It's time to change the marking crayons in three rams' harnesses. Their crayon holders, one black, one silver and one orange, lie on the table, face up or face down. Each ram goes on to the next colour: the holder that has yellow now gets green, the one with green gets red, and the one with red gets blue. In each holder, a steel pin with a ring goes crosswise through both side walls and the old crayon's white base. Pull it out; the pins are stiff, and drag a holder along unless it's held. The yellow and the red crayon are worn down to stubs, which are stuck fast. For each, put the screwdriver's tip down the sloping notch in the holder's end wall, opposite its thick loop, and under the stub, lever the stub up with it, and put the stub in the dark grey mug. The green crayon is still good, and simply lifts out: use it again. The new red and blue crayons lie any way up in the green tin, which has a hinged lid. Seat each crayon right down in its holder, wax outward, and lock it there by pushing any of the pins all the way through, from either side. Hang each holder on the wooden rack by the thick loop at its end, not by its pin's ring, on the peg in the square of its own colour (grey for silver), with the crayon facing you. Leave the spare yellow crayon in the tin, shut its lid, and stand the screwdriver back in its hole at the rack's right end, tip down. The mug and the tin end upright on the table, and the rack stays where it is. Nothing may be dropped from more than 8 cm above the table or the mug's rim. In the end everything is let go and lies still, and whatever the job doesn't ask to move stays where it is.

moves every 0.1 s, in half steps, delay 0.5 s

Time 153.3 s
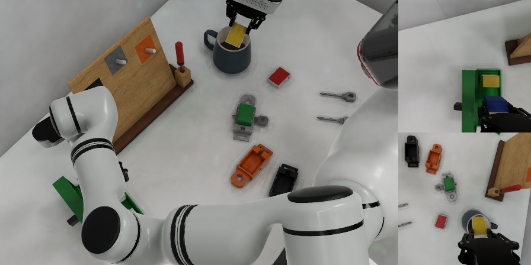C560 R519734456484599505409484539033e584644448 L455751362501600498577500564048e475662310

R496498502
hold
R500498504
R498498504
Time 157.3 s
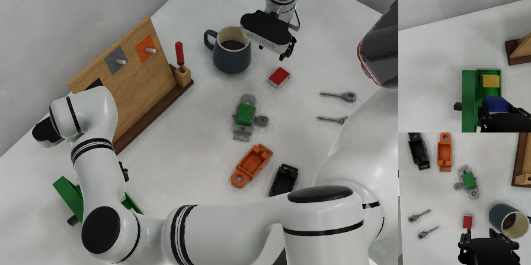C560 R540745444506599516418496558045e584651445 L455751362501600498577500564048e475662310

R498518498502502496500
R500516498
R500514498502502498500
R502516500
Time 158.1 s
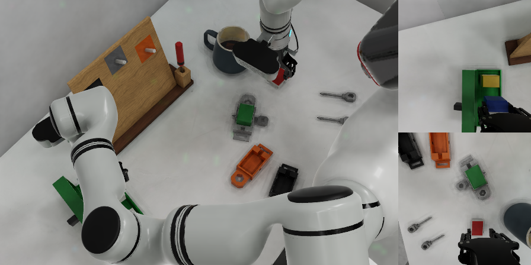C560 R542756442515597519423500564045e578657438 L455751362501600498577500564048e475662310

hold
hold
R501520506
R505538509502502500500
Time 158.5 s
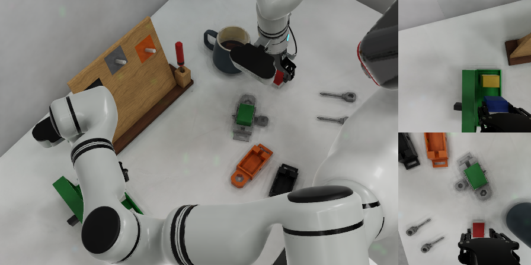C560 R542758442517597519424501565045e577659436 L455751362501600498577500564048e475662310

R509538507
R506534505
R502518504
R502506500
R500500498500500500476
R500500498500500500476
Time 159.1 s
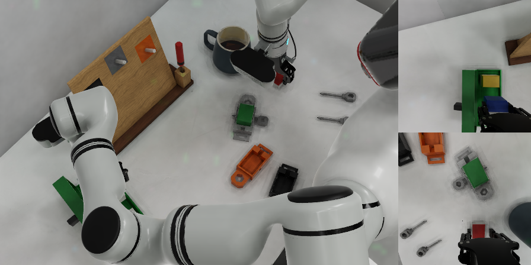C560 R543763443517597520424500566045e577660435 L455751362501600498577500564048e475662310

R500500500500500500486
R500500500500500500489
R500500500500500500489
R500500500500500500489
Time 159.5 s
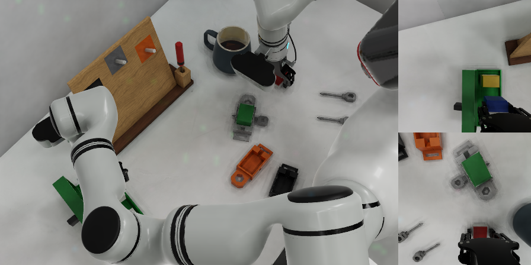C560 R544766444517597520425500566037e577662434 L455751362501600498577500564048e475662310

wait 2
R500476500
R500452500
R495434506495500507490
R493426505492500513490
R486418517490500519490
R474412519487498525490
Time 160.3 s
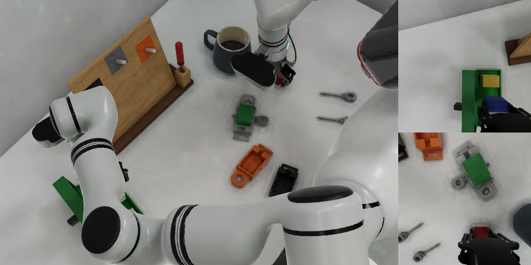C560 R544764443517597520424500565034e578660436 L455751362501600498577500564048e475662310

R460430530489498523490
R448454532490498521490
R451468527492500519490e511496505
R450482529492500517490e504504500
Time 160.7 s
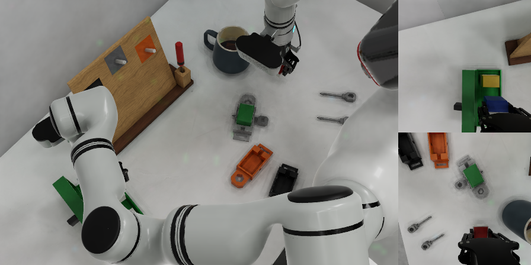C560 R541750443508599514424497565034e584654443 L455751362501600498577500564048e475662310

R453496527492500515490
R453498521492502513490
R460498512493500511490
R475498505495500506490
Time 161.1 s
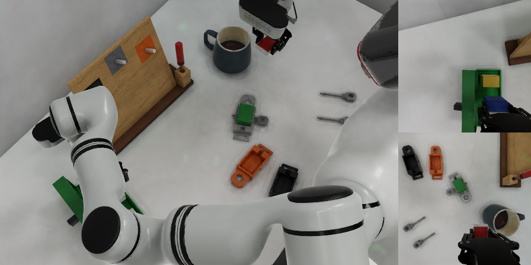C560 R532738448492599507423490563034e590649448 L455751362501600498577500564048e475662310

R481498504495500506490
R477496505497498508490
R479496508497500506490
R481498504495500506490
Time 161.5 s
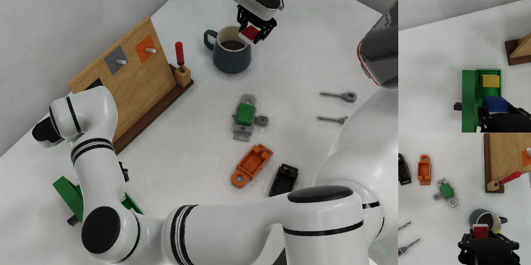C560 R523738454483599502424486563034e590650448 L455751362501600498577500564048e475662310

R481496504497500506490
R485498504
R484498502498500504490
R482496502495500506490
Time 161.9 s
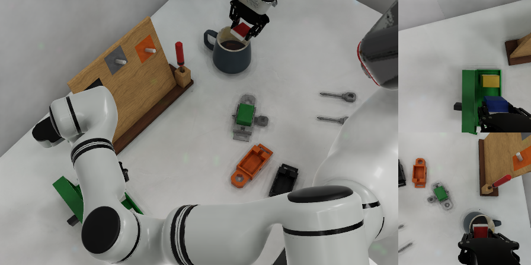C560 R520738455480598500424485563034e588650447 L455751362501600498577500564048e475662310

R488496501
R494498499
R496498498
R496498498
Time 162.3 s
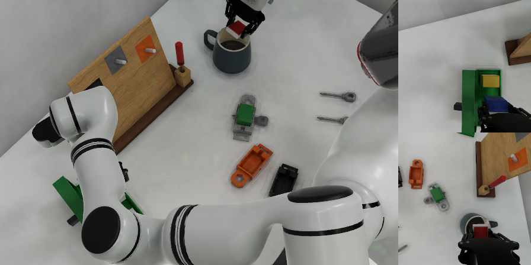C560 R517738457478597499424483563034e587650447 L455751362501600498577500564048e475662310

R496498498
R496498498
hold
hold
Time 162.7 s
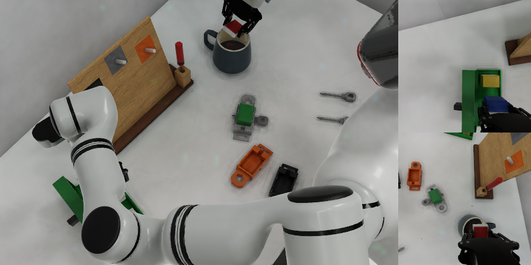C560 R516738457476597497424483563034e586650446 L455751362501600498577500564048e475663309

hold
R498512500 L521496506513504506490
R500526500 L541492515529508511490
R502528498 L547492507533510514490
R506528501 L544492503531510514490
R504516502502500500514 L547492507531510514490
R504508502502500498513 L547492507530508516490
R504502502500498498509 L549492510532508518490
R504500500 L549492512532508518490
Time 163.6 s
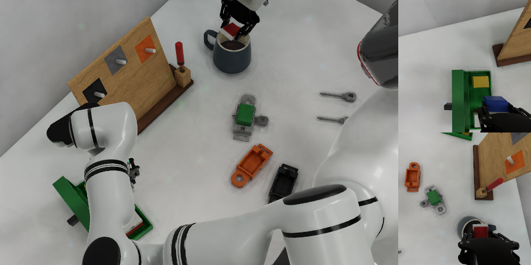C560 R515741456476597497425483564034e586651446 L462748366494599515580496559048e477667297

R508482499 L551490512530508516490
R510462499 L551488512530508516490
R508468501500502500500 L551488514532506518490
R505484494498504500500 L551488514532506518490
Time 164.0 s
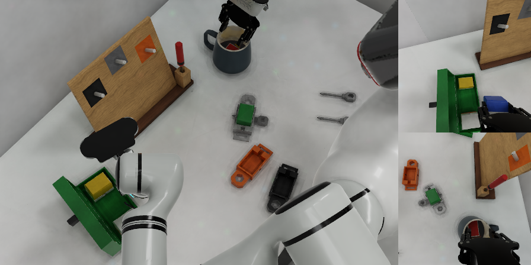C560 R515743457476597497424483563045e586652445 L471746369485591538586493551048e486673280

R496492465490508501500 L547490511528504515490
R486494442482512500500 L539492508524502515490
R485498438482510500500 L533494508519502512490
R483498436482510500500 L531492510519502512490
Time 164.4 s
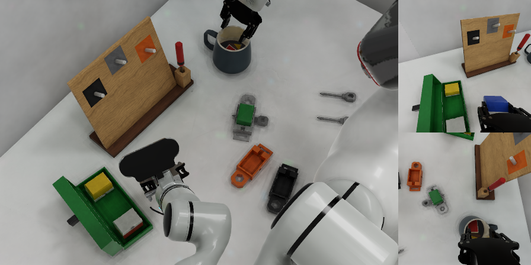C560 R516738456476597497425483564045e587651446 L481743372476577559590494544048e503679268

R482496431482512498500 L531490510521504512490
R480496427480512498500 L535492510521504512490e570500502
R487496454488506501500 L519494506511500507490
R489498454488506499500e491518487 L508498503
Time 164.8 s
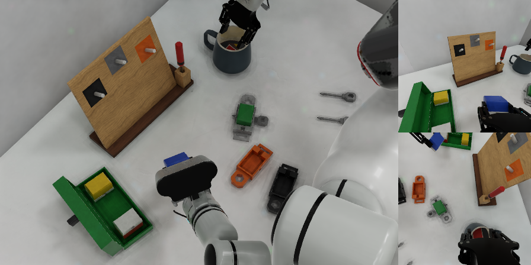C560 R514737447475596490430489571045e587651446 L490741374471562573592497539048e523682261

R484498442482512496500e484522482
R482500426478512496500
R491500455488506499500
R489498454488506499500
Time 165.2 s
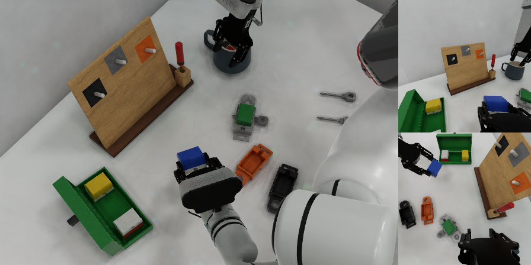C560 R511736434474594480436499577045e584654444 L496740376468551580593500537048e535682261

R484498442482512496500
R480496427480512496500
R487498454488506497500
R487496454486506496500
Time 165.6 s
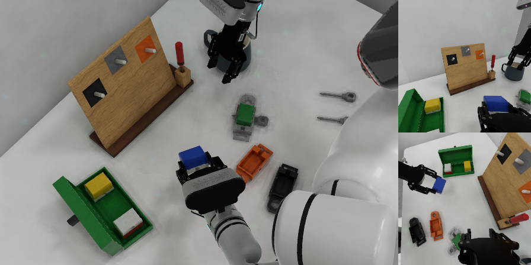C560 R508735423474592471442509581045e582657441 L496740376468550580593500538048e537682261

R485496440482510496500
R482496426480510496500
R487498452488506497500
R487496454487506494500
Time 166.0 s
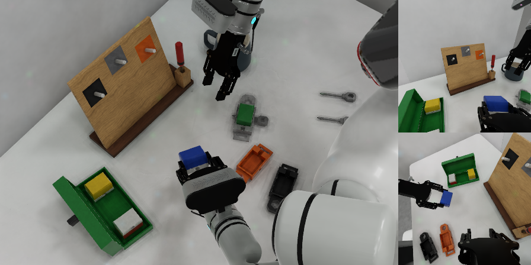C560 R504735411474589463449519584045e579659438 L496740376468550580593500538048e537682261

R484496446483510494500
R485496440483508494500
R487498452487506494500
R493498475494502497500
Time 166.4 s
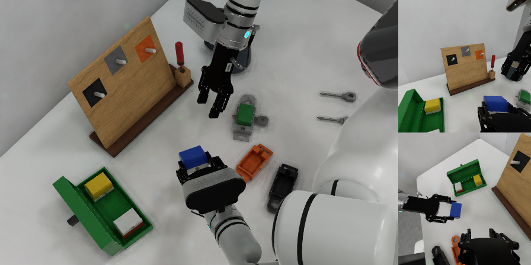C560 R501734400474585455455530584045e576661434 L496740376468550580593500538048e537682261

R494500479494502499500e496510485
R495500477494504497500e496512485
R499502476494504495500
R498500480494502497500
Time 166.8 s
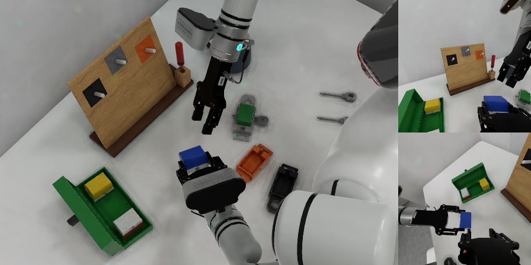C560 R498733390474581448463542583045e573662431 L496740376468550580593500537048e537682261

R496500483
R496500485496502500500
R495500487
R497500488496502498500
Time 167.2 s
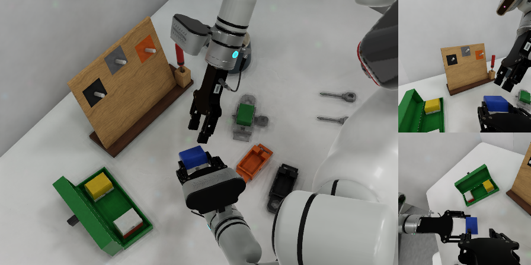C560 R497733386474580445465545582045e572664428 L496740376468550580593500537048e537682261

R497500488
R499498492496500498500
hold
hold
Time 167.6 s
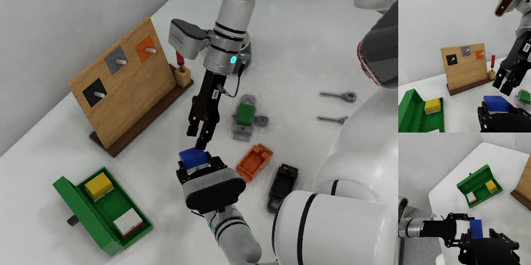C560 R496733382474578443467548581045e571664427 L496740376468550580593500537048e537682261

hold
hold
R497516490
R492530479
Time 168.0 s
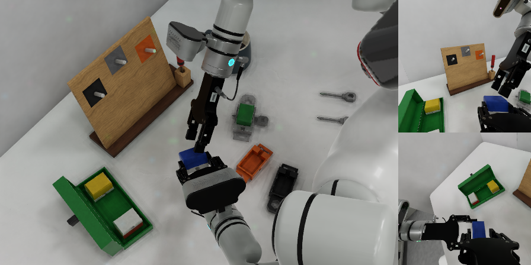C560 R496733381474577442468550581045e570664426 L496740376468550580593500537048e537682261

R493532477
R494528481
R497516492
R500506498
R500504502502500500476
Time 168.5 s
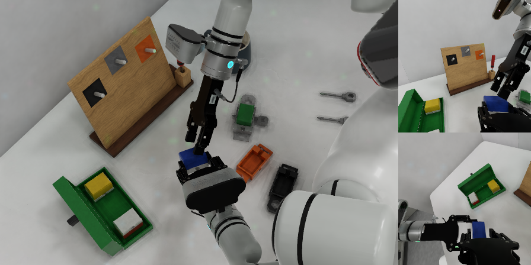C560 R495735379474577441468550580045e569665424 L496740376468550580593500537048e537682261

R500504502502500500476
R502502502502500500485
R502502500500500500489
R502502500500500500489
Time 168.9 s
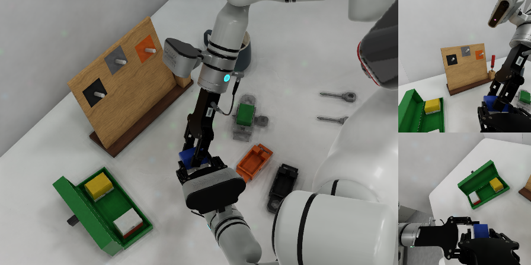C560 R494738376475577441468551580045e568665422 L496740376468550580593500537048e537682261

R502500500500500500489
hold
hold
L498500500500500500514
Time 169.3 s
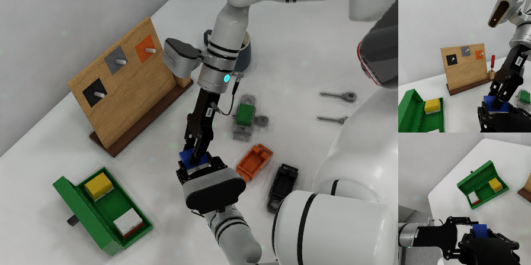C560 R494739377474577442468550581033e568666422 L496740376468550580593500537048e537682261

L498500498500500500514
L498500498500500500511
hold
hold
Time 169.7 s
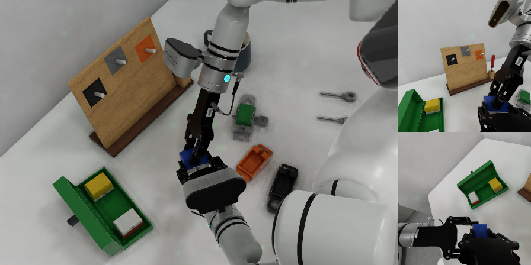C560 R494739377474577442468550581033e568666422 L496740376468550580593500537048e537682261

hold
hold
L511486477
L519472456
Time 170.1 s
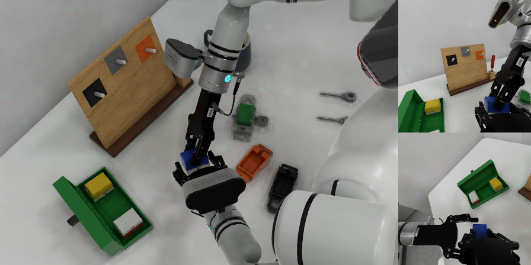C560 R495739376475577442468550580033e568666422 L496740376468550580593500537061e537681260

L519484458496504500486
L515498472494508501486
R521512508510488503490 L517512490488516503492
R545526515519478508490e529508525 L520520502481522504500
R560534521521474508490e541512531 L519524508479528504500
R562532523521474508490 L519528510479532504500
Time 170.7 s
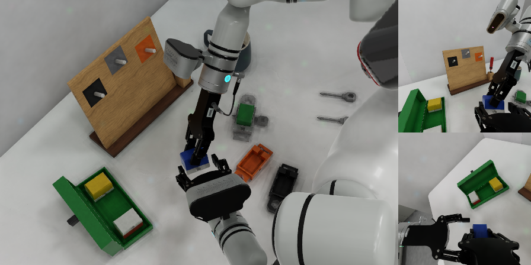C560 R494739376474577442468550581033e569666422 L498736370468550581593500537056e536678257

R560532523523472509490 L517528510479534506500
R562532521521470508490 L519526510479536506500
R562532523521470508490 L517526510481536504500e369468556
R562534523521470506490 L515526510483536504500
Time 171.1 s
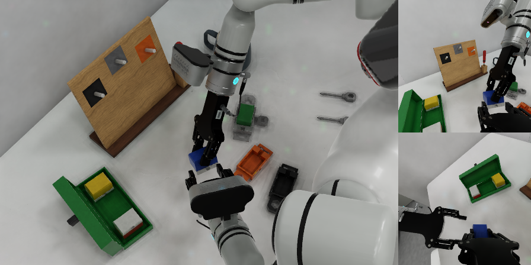C560 R502743378478582447455540580033e573667425 L503739370479559578597504523048e524675255

R560532523520470504490 L511528509483536506500
R554530520518472504490 L511524511485534504500
R535520514512482501490 L505512511494522503500
R511506505504494500490 L507512511494524501500
